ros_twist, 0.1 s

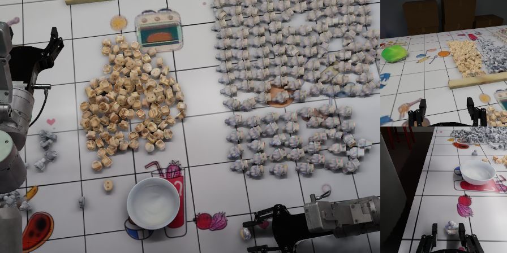R 190 -96 21, -2 91 -41, 100 2 0, 36. L 563 247 148, 95 -11 -29, -12 -99 -4, 70. Camera 126 27 874, 31 -4 -95, -13 -99 0

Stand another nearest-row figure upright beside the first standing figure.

right_twist: {linear: {x: 0.011, y: -0.033, z: 0.051}, angular: {x: -0.70, y: -0.11, z: 0.10}}
right_gripper: {position: 0.036}
left_twist: {linear: {x: 0.000, y: 0.000, z: 0.000}, angular: {x: 0.00, y: 0.00, z: 0.00}}
left_gripper: {position: 0.070}
